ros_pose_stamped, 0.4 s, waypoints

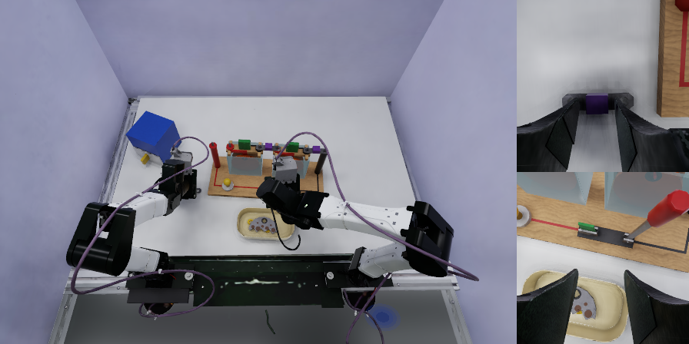R 233 -62 132, 80 11 -59, 13 -99 -1, 50. L 306 256 23, 70 -5 -71, -8 -100 -1, 39. Camera -167 9 942, 50 -1 -86, 0 -100 0
right_pose: {position: {x: 0.2329, y: -0.0617, z: 0.1315}, orientation: {x: -0.889, y: -0.056, z: -0.454, w: 0.034}}
right_gripper: {position: 0.0504}
left_pose: {position: {x: 0.3062, y: 0.2564, z: 0.0228}, orientation: {x: 0.924, y: -0.037, z: 0.380, w: 0.010}}
left_gripper: {position: 0.0390}

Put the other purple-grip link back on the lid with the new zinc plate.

right_pose: {position: {x: 0.2638, y: -0.0273, z: 0.1056}, orientation: {x: -0.905, y: 0.021, z: -0.426, w: -0.009}}
right_gripper: {position: 0.0518}
left_pose: {position: {x: 0.3063, y: 0.2570, z: 0.0228}, orientation: {x: 0.924, y: -0.036, z: 0.381, w: 0.010}}
left_gripper: {position: 0.0401}
